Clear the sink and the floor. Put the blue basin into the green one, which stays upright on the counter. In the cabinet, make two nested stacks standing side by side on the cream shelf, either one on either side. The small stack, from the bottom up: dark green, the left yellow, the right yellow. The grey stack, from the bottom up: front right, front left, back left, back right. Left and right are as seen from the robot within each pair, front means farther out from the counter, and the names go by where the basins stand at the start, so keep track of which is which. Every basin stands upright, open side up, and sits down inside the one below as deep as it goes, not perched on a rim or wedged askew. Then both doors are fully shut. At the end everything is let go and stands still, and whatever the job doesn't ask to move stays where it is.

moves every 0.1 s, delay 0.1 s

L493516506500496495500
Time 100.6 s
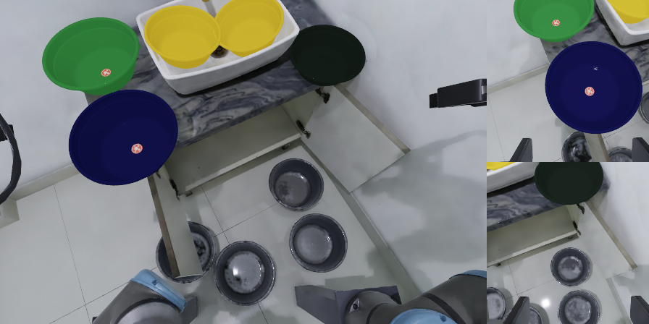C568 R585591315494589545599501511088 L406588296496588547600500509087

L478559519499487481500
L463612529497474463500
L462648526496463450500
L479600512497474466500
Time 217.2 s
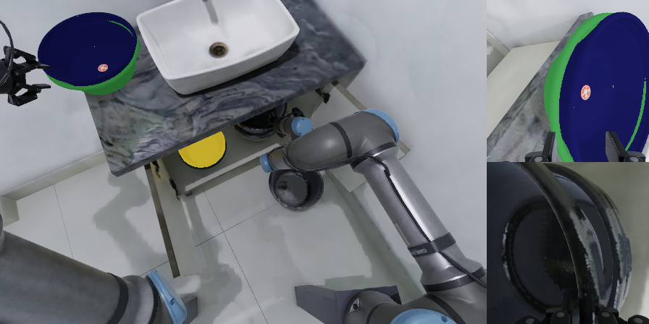C568 R533786417473582551547558433016 L366647373520574565525432569047

R499514501498500499490
R500514501
R500514501497500500490
R500514501
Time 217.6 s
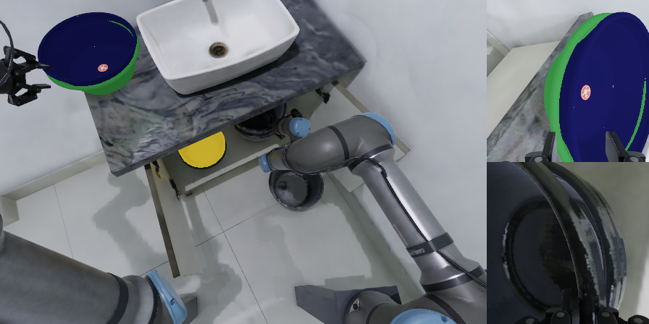C568 R533791417474583549548555432016 L366647373520574565525432569047

R500511501498501500490
R501509500
R501504499499501499517
R500501499500500500517
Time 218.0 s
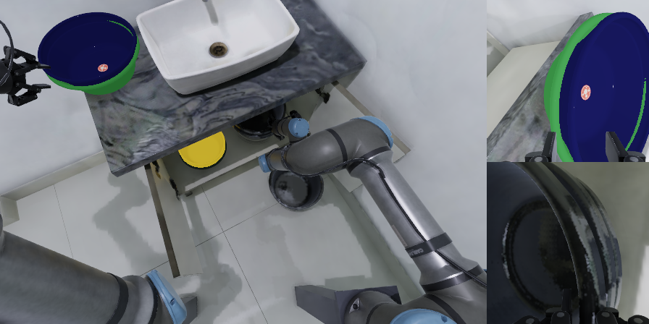C568 R533794417474584548547554430016 L366647373520574565525432569047

R501497498500500500517
R501493499500500500510
R502492498500500500508
R501492500500500500508
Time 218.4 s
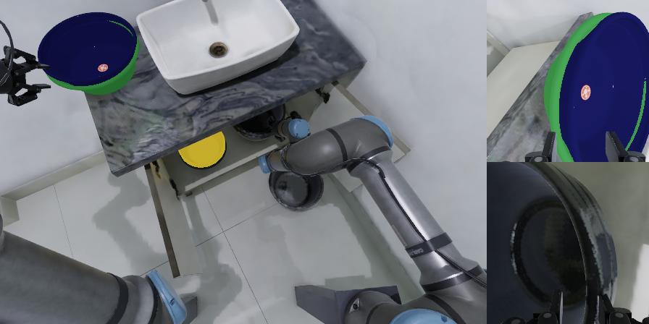C568 R534794416475585547547553430033 L366647373520574565525432569047

R501492499501500500508
R502492499
R503489497500500500507
R503487497500499500507
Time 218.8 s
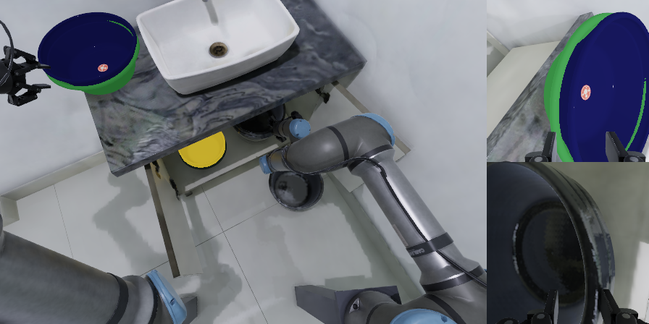C568 R534793415475584547547553430041 L366647373520574565525432569047

R503484495500500500506
R504485495
R504484495
R503485495
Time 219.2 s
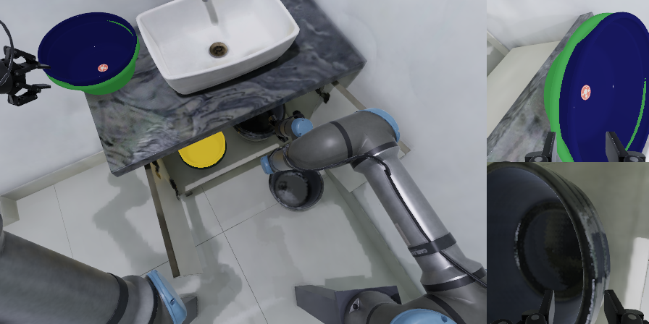C568 R536788412475585547548553430048 L366647373520574565525432569047

R504484495
R504485495
R503489498
R501494500
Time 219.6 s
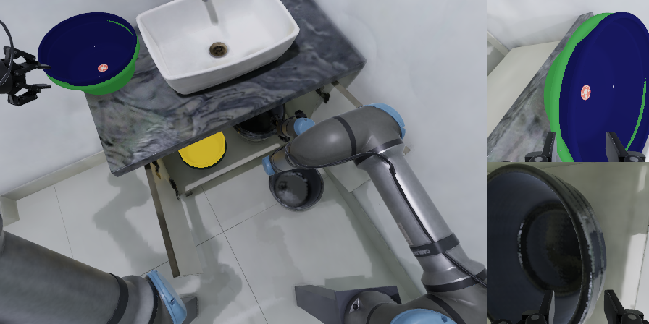C568 R537783410475585547548553430048 L366647373520574565525432569047

R500497502
R500497502
R500498501
hold
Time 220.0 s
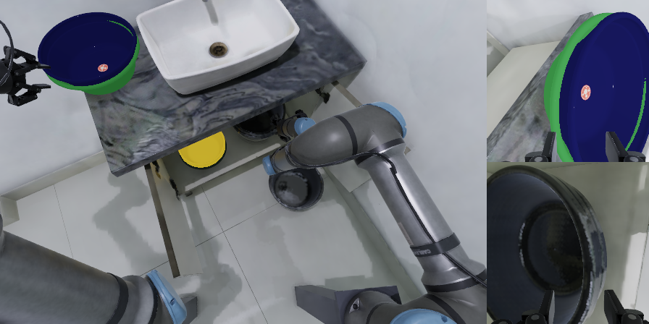C568 R537783410475585547548553430048 L366647373520574565525432569047

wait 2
R514514492500499500500
R549549468498497501500
R590591430496494501500
R570572441496495501500
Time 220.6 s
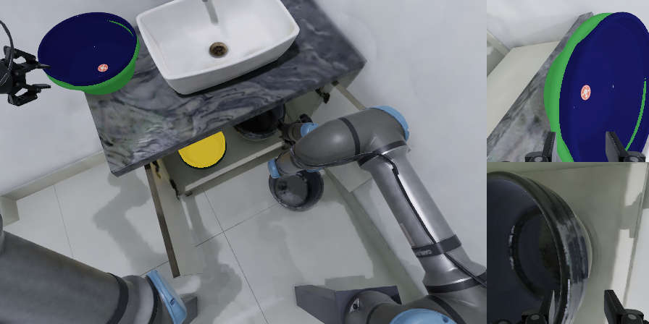C568 R543787407474584547548554431048 L366647373520574565525432569047

R573577421497495501500
R574579401497495503500
R565568412498496502500
R543548423499496503500
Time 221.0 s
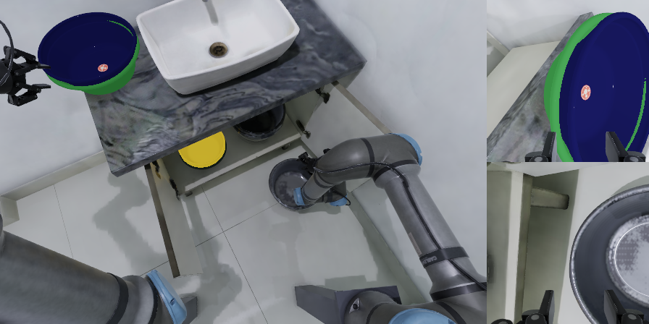C568 R577821373468586541552552432048 L366647373520574565525432569047

R526532443500497502500
R522527453
R504508487
R500502497
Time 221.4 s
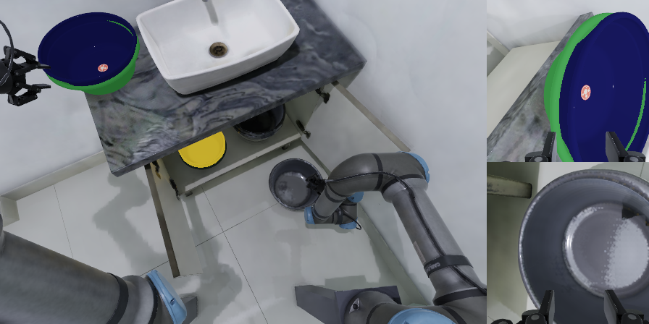C568 R586832355465585540553553434048 L366647373520574565525432569047

R500502497
R500502497
R500502498
hold
hold
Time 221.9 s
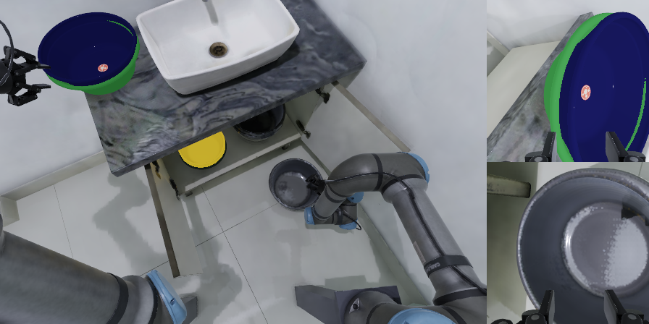C568 R586832354465585539553553434048 L366647373520574565525432569047

hold
R512512488
R537536460503499501500
R555556432505499502500
R547550433506499502500
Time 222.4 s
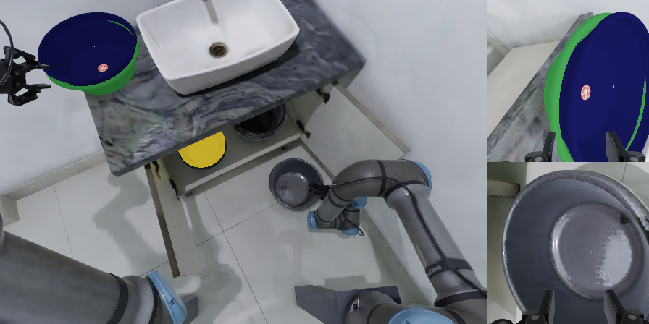C568 R594840346464584541553554435048 L366647373520574565525432569047

R522526463503499501500
R505506490
hold
hold
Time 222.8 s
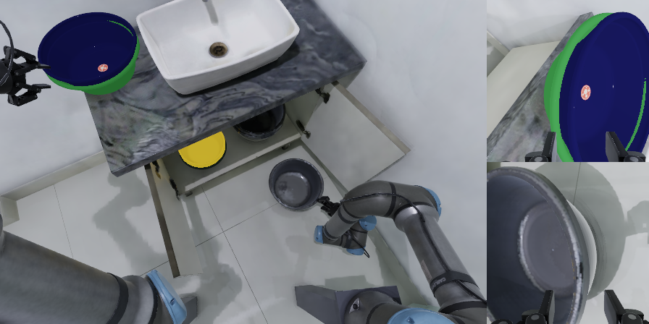C568 R603850333463582543553557438048 L366647373520574565525432569047

R500499502
R500499502
R500499502
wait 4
R499503503500500500490
R499506505500500500490
R498509506500500500491
R498510503
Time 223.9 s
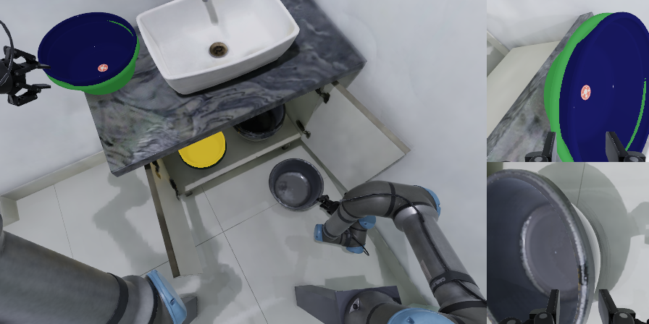C568 R602851335462582544553558438038 L366647373520574565525432569047

R498510504
R498510504
R497512504
R495513503
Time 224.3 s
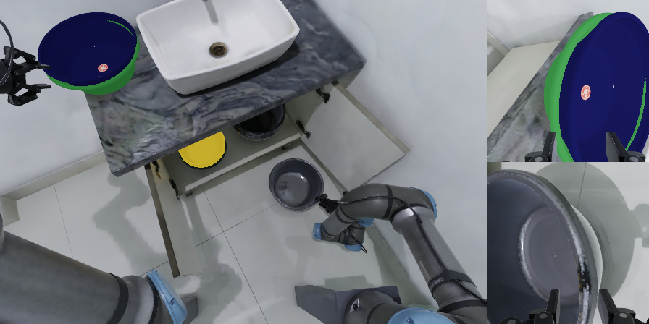C568 R602854338462582544554558438038 L366647373520574565525432569047

R494514503
R494514503
R496510501
R497509501
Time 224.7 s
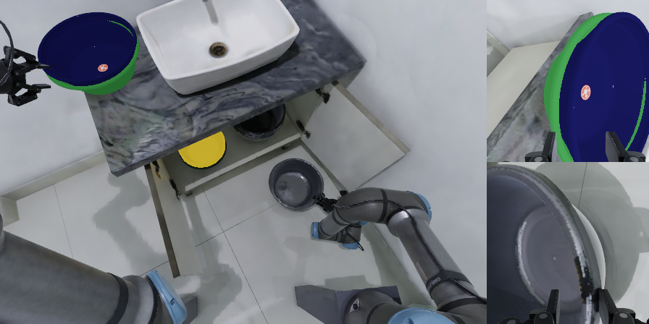C568 R600858340462582544554558438038 L366647373520574565525432569047

R497509501
R496510501
R498507499500501500462
R499504498500501500462
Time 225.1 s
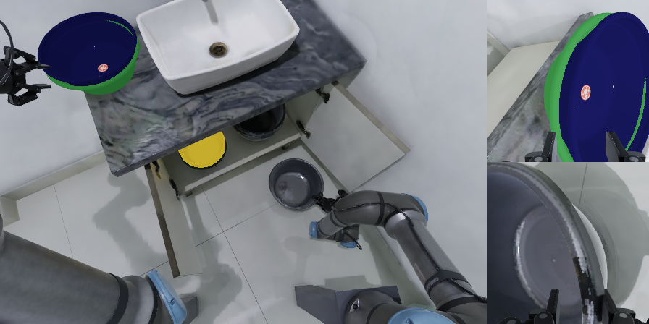C568 R599860341462582544553558438038 L366647373520574565525432569047

R500502497500500500463
R500502497499500500477
R500501497499500500485
R500501498499500500485
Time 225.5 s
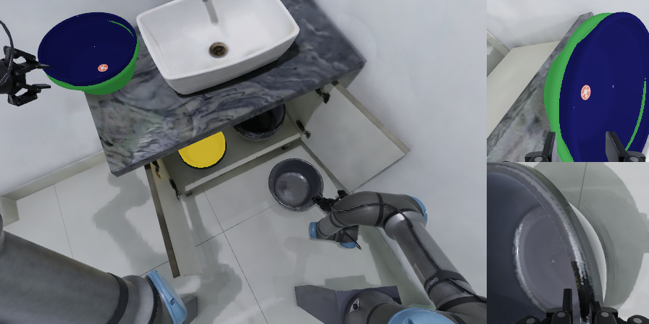C568 R598861341462582544553558438015 L366647373520574565525432569047

R501501499500500500485
hold
hold
R500501498
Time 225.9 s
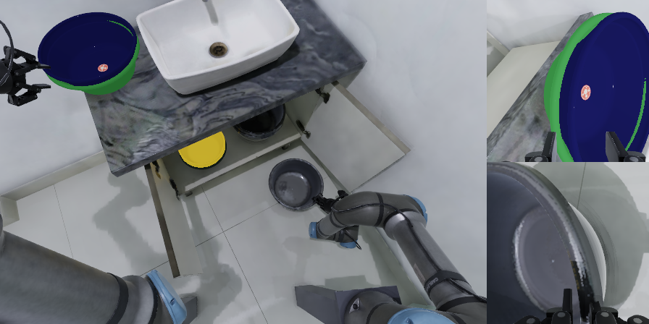C568 R599861341462582544553558438015 L366647373520574565525432569047

hold
R500495499
R500489499
R500484500
R500482504
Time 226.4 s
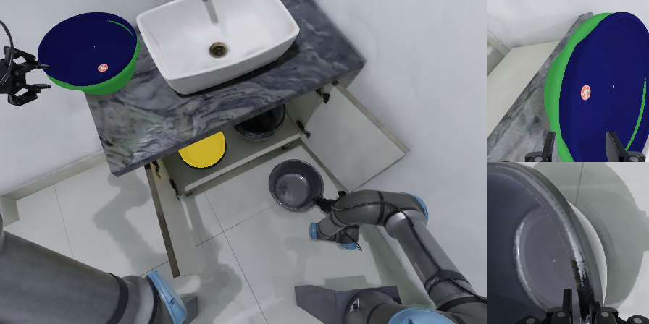C568 R598859339462582543553557438015 L366647373520574565525432569047

R500482504
R500482505
R500488504
R500494504
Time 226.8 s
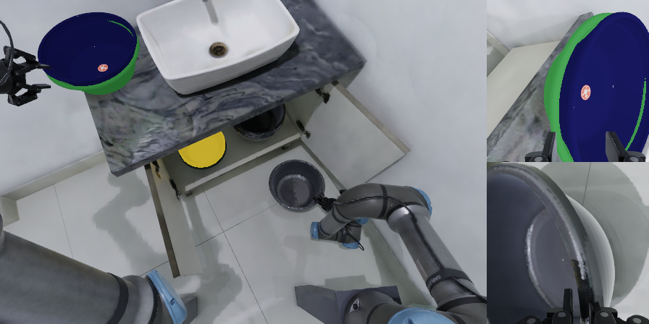C568 R598854339462582543553557438015 L366647373520574565525432569047

R500498504
R500498503
R500498503
R500499503
R500499502
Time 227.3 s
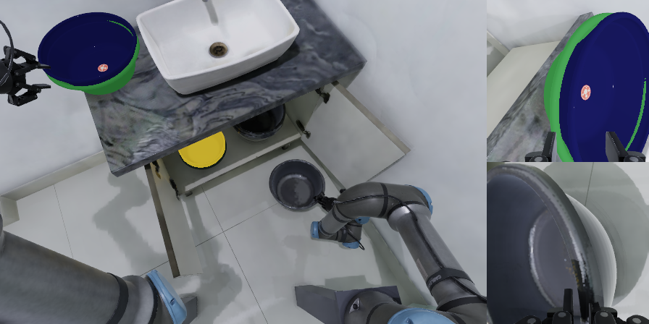C568 R599853340462582544553558438014 L366647373520574565525432569047

hold
hold
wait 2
R495494501501499501490
R481477503502496503490
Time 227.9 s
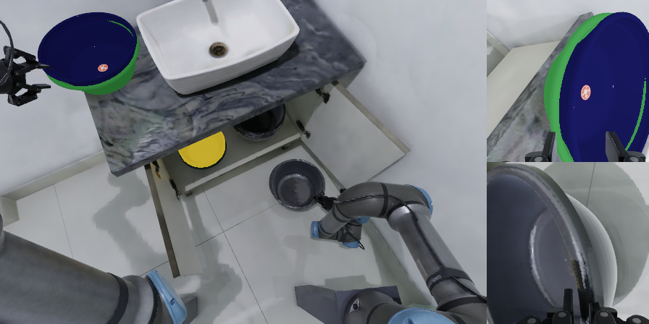C568 R598852340462582544553558438014 L366647373520574565525432569047

R462452505504492507490
R445427505506489511490
R435409500507486514490
R431398492507485514490
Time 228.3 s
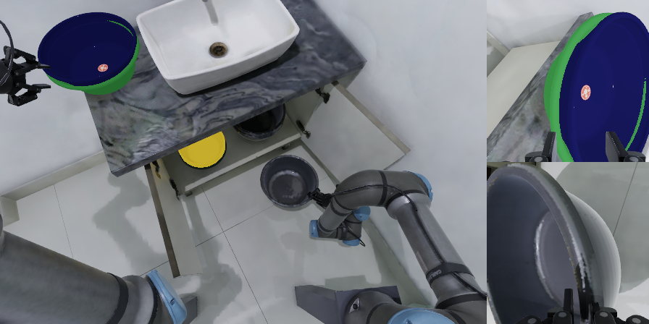C568 R584834341450575544553566447014 L366647373520574565525432569047

R434396484506484514490
R442404480505486513490
R455421480504488511490
R472448485503493506490
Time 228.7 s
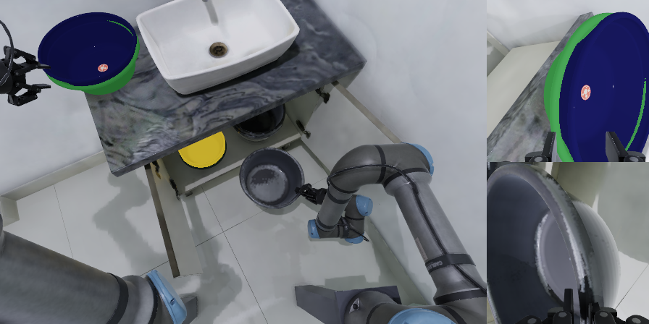C568 R561797335430561537549579462014 L366647373520574565525432569047

R488477493501497503490
R497494498
R500500501
hold
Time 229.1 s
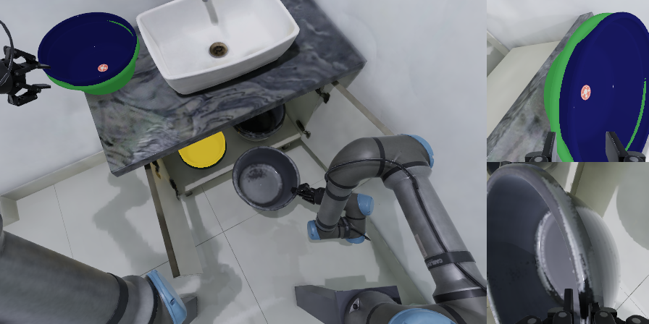C568 R555788333426558535547581465014 L366647373520574565525432569047

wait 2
R498491514502501499490
R491468548504505497490
R481435587508510496490
R472408607510514498490
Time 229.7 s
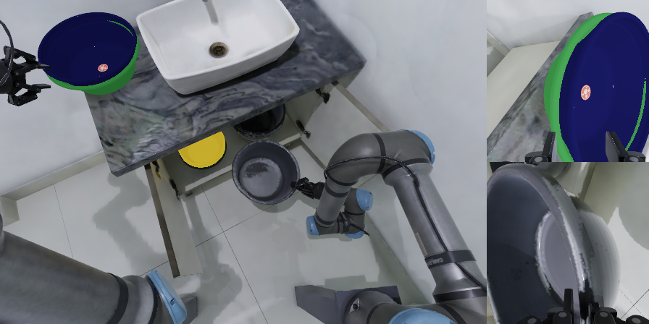C568 R554781343429558539548581466014 L366647373520574565525432569047

R469401597511514501490
R476425565508510502490
R488463529504505501490
R497491507
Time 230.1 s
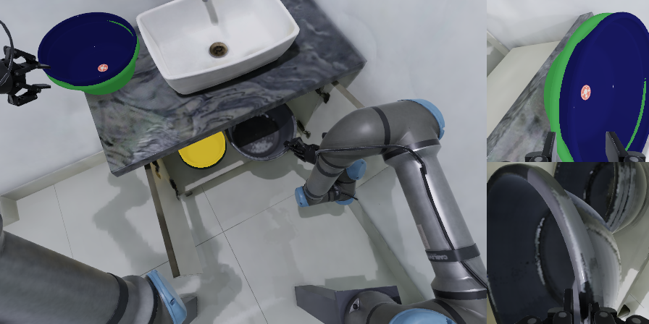C568 R544752373435553555543585469014 L366647373520574565525432569047

hold
hold
hold
R499503507499501499490
R496510525496506499490
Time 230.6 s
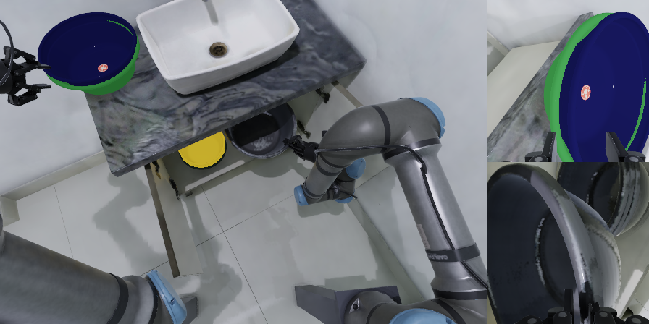C568 R544750375436552556542585469014 L366647373520574565525432569047

R491520548492513497490
R486525567489519497490
R483527574488522496490
R481522573490523496490
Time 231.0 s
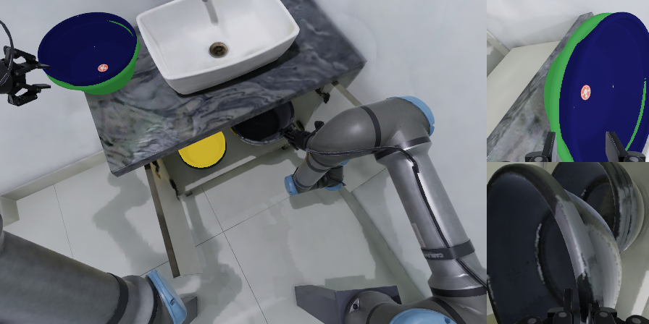C568 R540756393448560561538580453014 L366647373520574565525432569047

R480515565492522495490
R483509550494518496490
R489505531496511498490
R495503513498505499490
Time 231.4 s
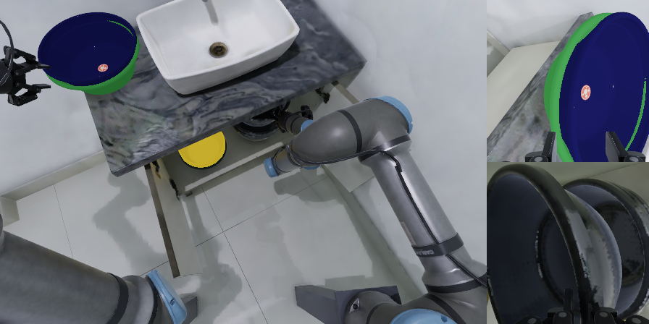C568 R533760416468568566528573438014 L366647373520574565525432569047

R499503502
R500503499
R501502499
R501502499
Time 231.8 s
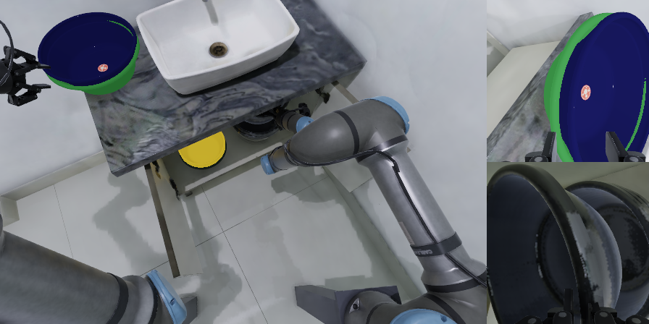C568 R532761418470569566526572436014 L366647373520574565525432569047

R501502499
R500502499
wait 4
R500505500
R500510500
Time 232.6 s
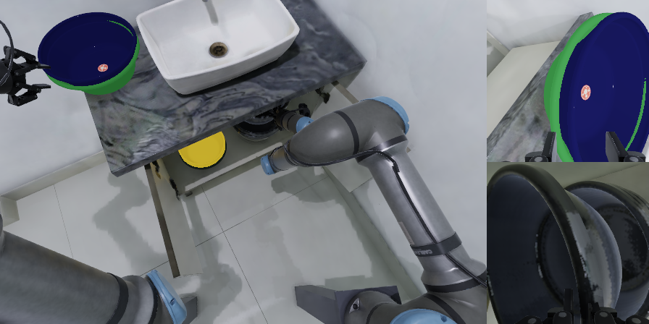C568 R533761418470569566527572436014 L366647373520574565525432569047

R500514500501500501490
R501513500
R501513500
R501513500
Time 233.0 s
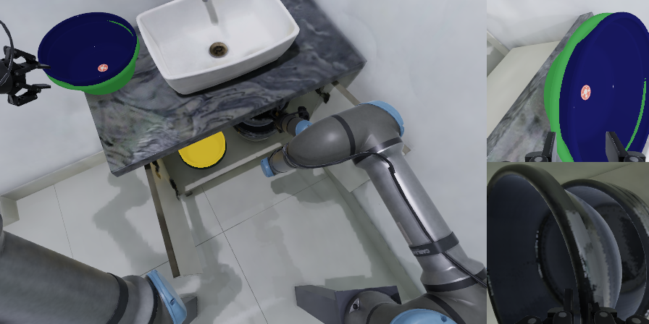C568 R533766418470569566526573436014 L366647373520574565525432569047

R500513500
R500513500
R500513501501500500490
R501513501
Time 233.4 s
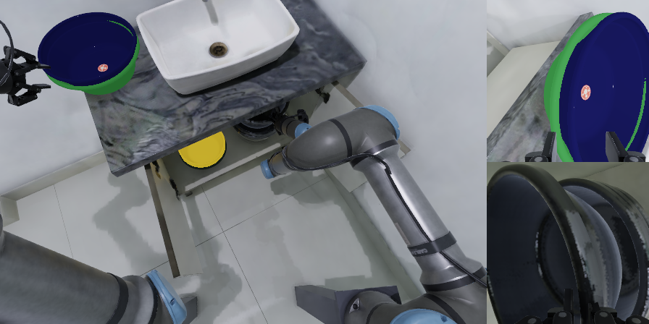C568 R533771418470569566526573436014 L366647373520574565525432569047

R501513500
R501513500
R500514500501500500490
R500513500
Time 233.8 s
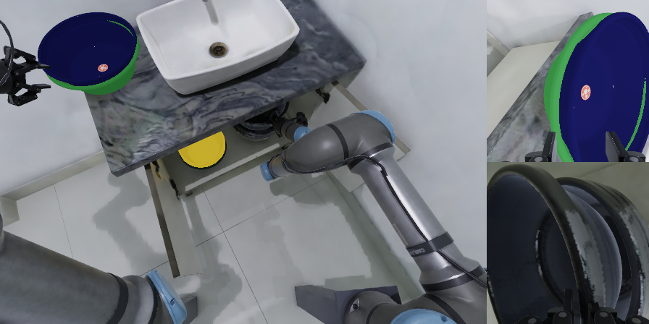C568 R533776417470568567526573437014 L366647373520574565525432569047

R501513500
R500513500501499501490
R500514500
R501514500
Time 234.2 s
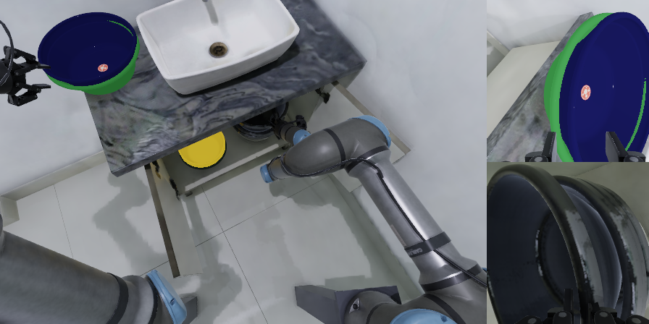C568 R533781417469567567526574438014 L366647373520574565525432569047

R501513501
R501513500
R501511500
R501508500
